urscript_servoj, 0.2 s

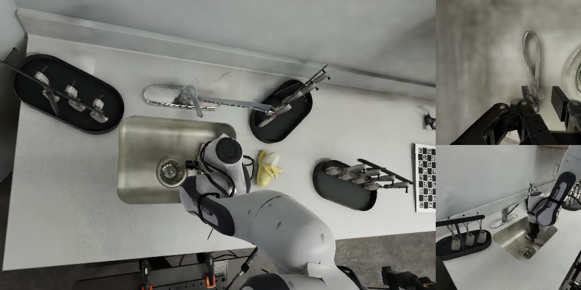R joints -14 39 3 -125 -24 161 9, 519 -102 51, -4 -10 -99, -1 100 -10, 30. Camera 441 204 1018, 15 -36 -92, -4 -93 36
servoj([-0.2469, 0.6762, 0.0441, -2.1741, -0.4154, 2.8167, 0.1589])
rq_move(167)

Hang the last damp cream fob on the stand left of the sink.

servoj([-0.2393, 0.7418, 0.0281, -2.1390, -0.4255, 2.8528, 0.1678])
